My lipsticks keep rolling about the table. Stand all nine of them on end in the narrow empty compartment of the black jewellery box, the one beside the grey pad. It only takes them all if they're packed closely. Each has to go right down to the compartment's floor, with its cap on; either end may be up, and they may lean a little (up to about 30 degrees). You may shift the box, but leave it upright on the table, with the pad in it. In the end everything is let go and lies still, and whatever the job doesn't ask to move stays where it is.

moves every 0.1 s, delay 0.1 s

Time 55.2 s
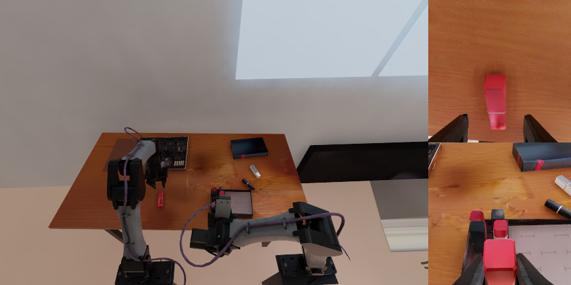C548 R510686333506543590600498494019 L434713363503595470599501512038

R499497500 L504493487493499498500
R499497500 L504493488494499498500
R499497500 L504493489494499498500
R499497500 L504493490494499498500
R499497500 L503494491495499498500
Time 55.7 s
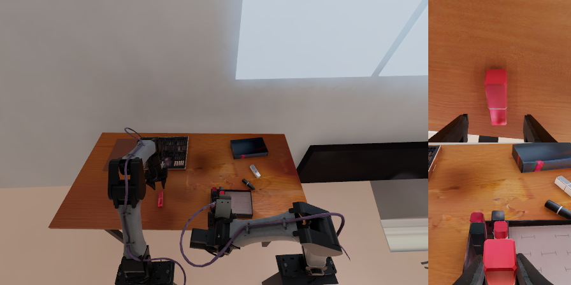C548 R510686333506543590600499494019 L434711362503594467599501512038

L503497493496499499500
L502500495
L501501497
hold
hold
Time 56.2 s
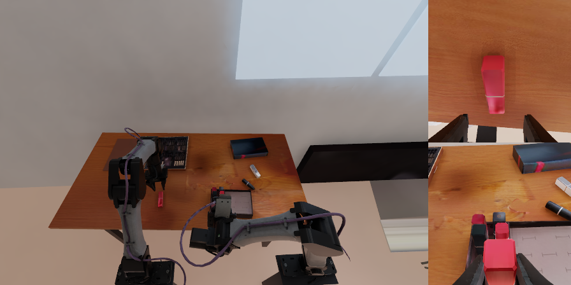C548 R510685333506543590600500494019 L435711360505593464599500512038

hold
R499504514 L498509499498499500500
R498506528 L497518498496498499500
R498517534 L497528498495498499500
R498529533 L496532499496498499500
R494540519499497499490 L497527501
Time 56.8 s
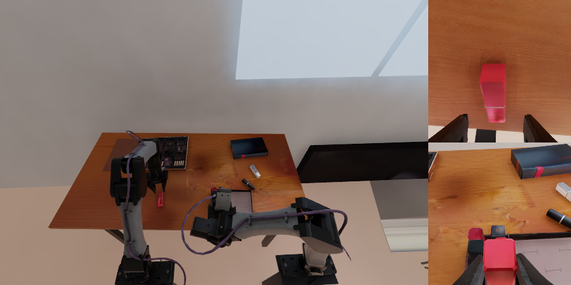C548 R512687342508542590600500491019 L435717359506591458599500513038

R491544510499496500490 L498520502
R491539503499497500490 L499512503
R497538502 L499508503
R500533502 L499507501
R504534502 L499506500
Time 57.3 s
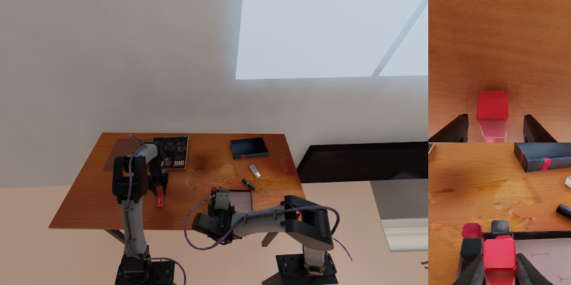C548 R511696344506541591600501493019 L435721359506591459599500514038

R504533501 L498506499
R503529504 L499505500
R503525507 L499505500
R503522508 L498505500
R503521507498499498490 L498505500
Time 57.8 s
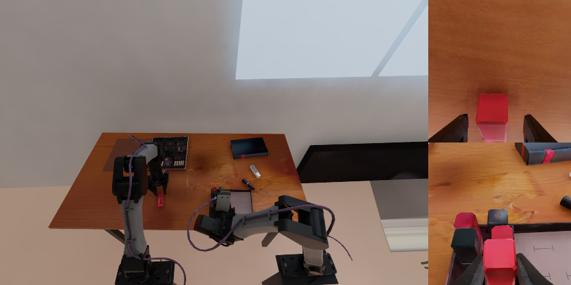C548 R511701346505541591600502493019 L435722359506591459599500514038

R503521505498498497490 L499504499
R502521504497498497490 L499502500
R503522503497499497490
R502523502497499497490
R502522501498499497490
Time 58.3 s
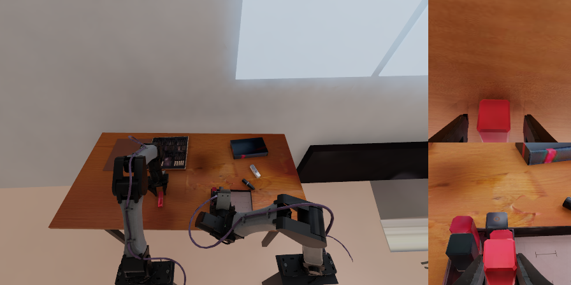C548 R511702347505541591600501494019 L434723359506591459599500514038

R503520501498499498490
R503518500498499498490
R504517500498499498490
R504517500498499497490
R504517500498500497490
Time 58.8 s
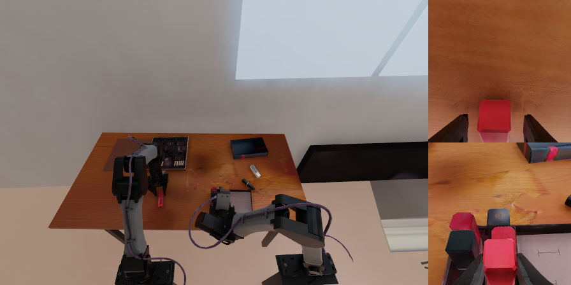C548 R511704347504541591600501495019 L434723359506591459599500514038

R503514500498500498490
R502509500
R502504500
R502502500
R502502500
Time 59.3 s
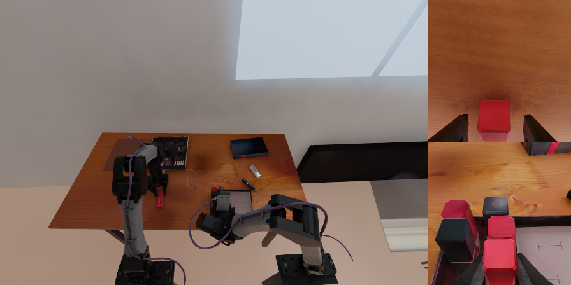C548 R512707347505542590600500495019 L434723359506591459599500514038

R502501500
R502501500
R502501500
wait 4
R501501500500500499514 L500500499500500500462
R501501500500500499514 L500500499500500500462
R500500500500500499512 L500500499500500500482
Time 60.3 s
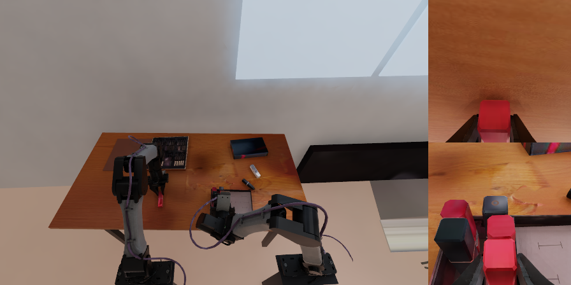C548 R513708347506543590600499494031 L434723359506591459599500514019

R498499500 L500500499500500500482
R496497500 L500500499500500500482
R496497500
R496491496 L502486499506501501490
R496486493 L505471498513502502490
R496483492 L506464498516502503490
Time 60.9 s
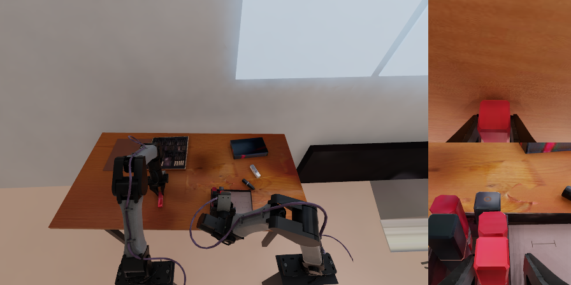C548 R513708347507543590600497494031 L434722357506591460599500514019

R496470488501500503500 L513452501523503504490
R496457484501500504500 L520450501527503505490
R496445484502501505500 L529453494528503505490
R497441485502501505500 L534455493529503505490
R508457499497500503500 L534463495528501505490
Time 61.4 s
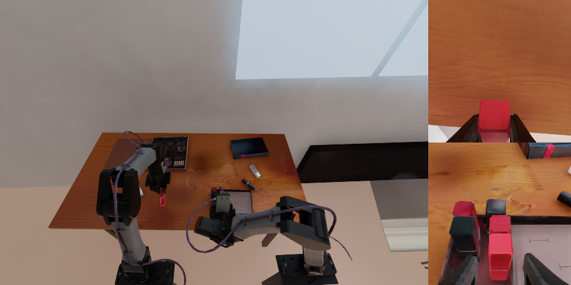C548 R510697342504544590600499496031 L443703352503599487600498508019

R518475512491498501500 L534470496527500504490
R519487518488496500500 L528477498524499503490
R521496524484494499500 L528479498523498503490
R517500525483490500500 L530479499524498503490
R514500524483489501500 L531480499524498502490
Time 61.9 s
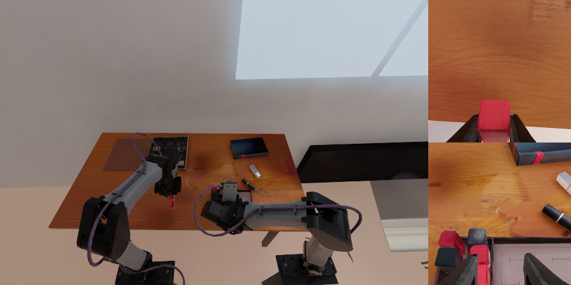C548 R520692350505556583600497496031 L457695346500599511600500502019

R512498526484488502500 L532480498525497502490
R510498526484487502500 L532480499526496501490
R510498527484487502500 L532481499525496500490
R511498528485487503500 L532482500526495499490
R509495529485487503500 L531482501526495499490
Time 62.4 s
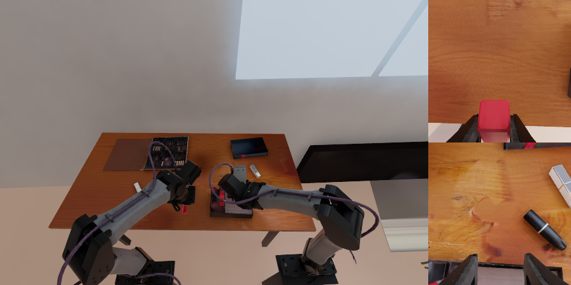C548 R531696363502573568600495502031 L471691339499595532600502497019

R507492530486487504500 L532482501527495498490
R507494531486487503505 L532481502528495497490
R509502530485486501505 L531481502528495496490
R511507528484486500500 L530481503528495496490
R512507527484486500500 L529482504528495495490
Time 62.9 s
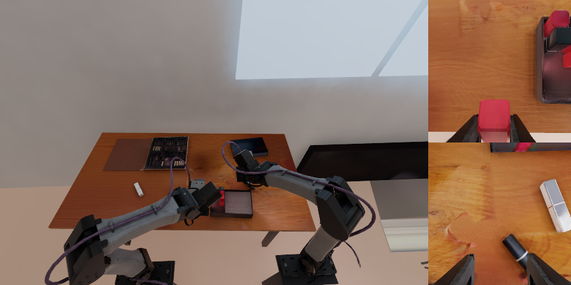C548 R541696378497584554600497510036 L485689333499585553600505494019

R512505528484486500500 L529485505528495495490
R511504526485487500500 L526488505527496495490
R512507526484487499500 L525488506528496495490
R513510523482487499500 L523487507529497494490
R511509519483487499500 L520486508527497494490
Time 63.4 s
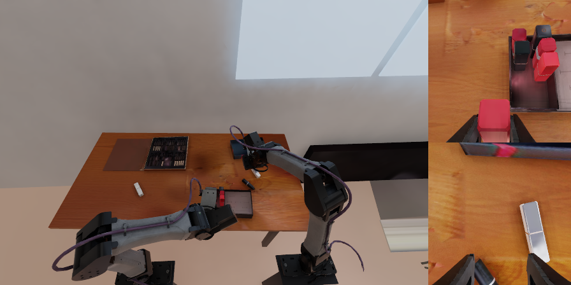C548 R549700393496593536598497519036 L495689330501569572600506493019

R510510513483488499500 L516486509527497493490
R507509507484488498500 L512485511526498493490
R505508505485489499500 L510485510524498493490
R505508503487491499500 L509484509522499493490
R502505497490493500500 L509483508517499494490
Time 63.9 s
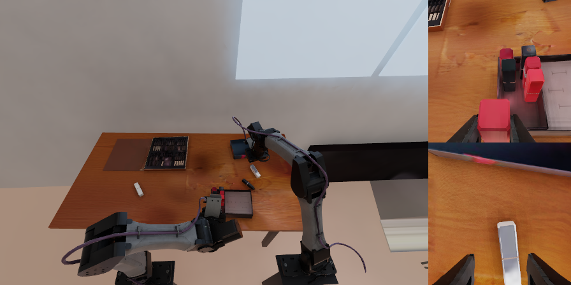C548 R554705402498598520596497528036 L498690331503552585600506493019

R501504496490494500505 L507484506513499495490
R498503496491494500505 L506484505510498495490
R498504499491495500500 L504486504508498496490
R500507497490495500500 L503488503507499497490
R501507496490496500500 L503488502507499497490
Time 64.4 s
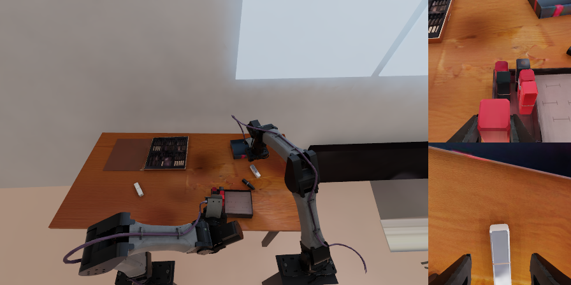C548 R555708403500599511594496533040 L499688333504546588600504493019

R501507496490496500500 L502490502506499497490
R499504495492496501500 L501493501504499498490
R498501494494497501500 L499496501
R498498493496498502500 L499498500
R497497495497498503500
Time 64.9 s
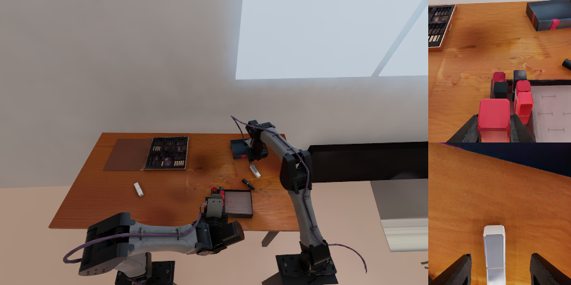C548 R556711403502600503593496536040 L500686333504541591600502495019

R496497497498498503500
R496497498499499503500
R497498499
R498499499
hold
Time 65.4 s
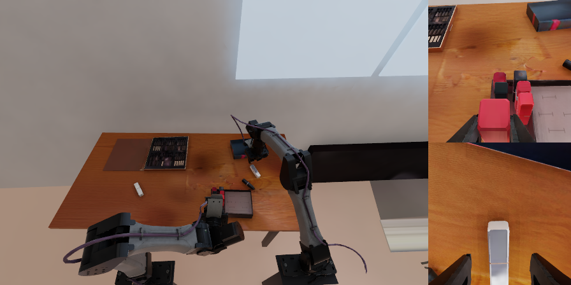C548 R555711403500600502593499537040 L500686333504541591600502495019

hold
hold
hold
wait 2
R501504498495499498500 L501504512
R502508496489499495500 L502506525500501499490
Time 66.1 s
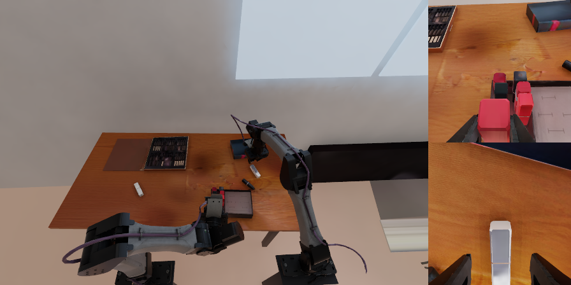C548 R555710402500600501593500537040 L500686333504541591600502494019

R502524495487499494500 L504516530
R505542487484499493500 L508523529500503497490
R507537480485499493500 L513519517500504497490
R505524487491499496500 L514525510500504497490
R502510493497499498500 L513528508500503496490
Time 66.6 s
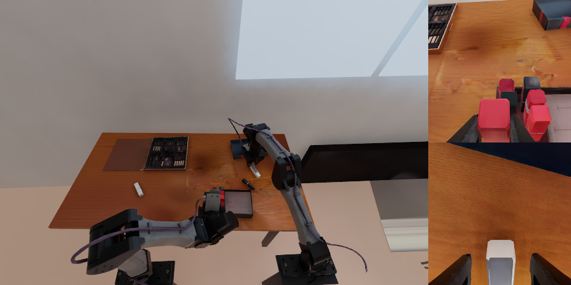C548 R555721402504599488593501537040 L499693341504541591600503494019

R501504497 L509525507500502496490
R501502498 L505526507500501497490
R499496503 L504521507500501495490
R499496503 L503523507500501496490
R499496503 L503518506500501497490
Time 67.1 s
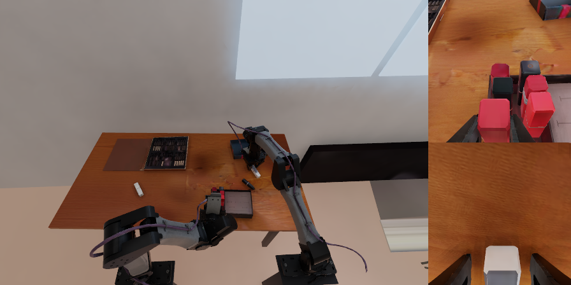C548 R556724400505599485593501538040 L499703342505541591600502493019

R499496503 L504512510500501497490
R499496503 L504508513
R499496503 L504507514
R499496503 L504508513
R500496503 L504508511
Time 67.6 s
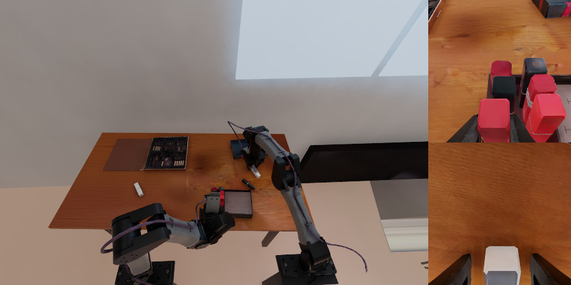C548 R556724401505599486593501538040 L499705345506540591600500494019

R501496502 L504508510
R501496500 L504508509
R501496499 L504509507
R500497499 L504510505
R500497499 L504509504
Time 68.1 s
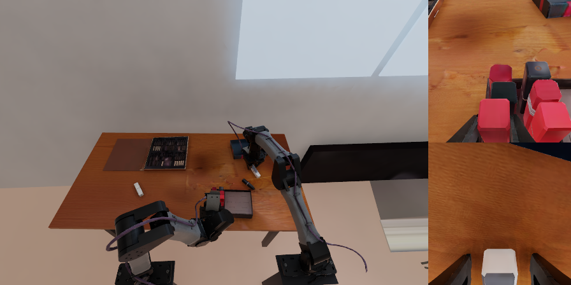C548 R556723401505599488593500538040 L499706347506540591600501493019

R500498499 L503507504
L503506504
L503506503
L502507503
L502507503
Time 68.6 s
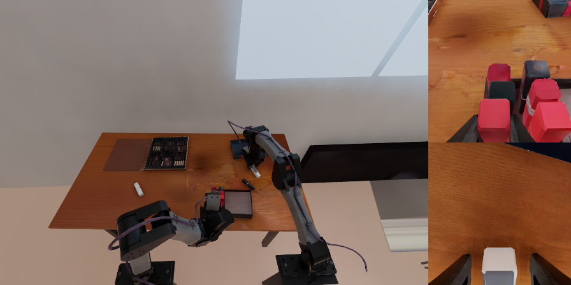C548 R556723401505599488593500538040 L500707348506540591600500493019

L502505503
L502502502
hold
hold
hold
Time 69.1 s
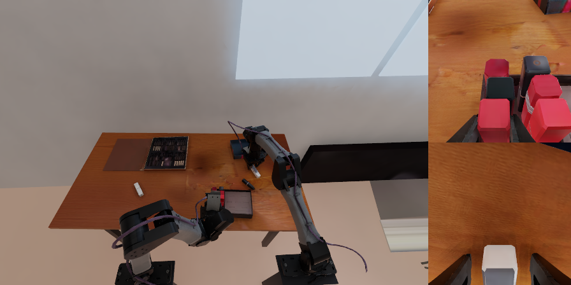C548 R556723401505599487593500538040 L500708348507541591600500492019

hold
hold
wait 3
R500500500500500500460 L500500500500500500514
R500500500500500500460 L500500500500500500511
R500500500500500500481 L500500500500500500509
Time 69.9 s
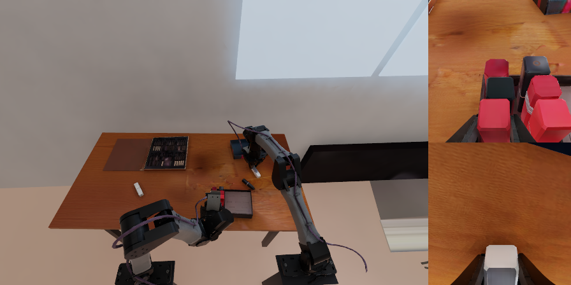C548 R556723401505599487593500538021 L500708348507541591600500493029

R500500500500500500481
R500500500500500500481
hold
R498486498506502502490 L501494495
R497471496511504505490 L501488492
R496466497514505505490 L500486491
R487460501521506508490 L499472487
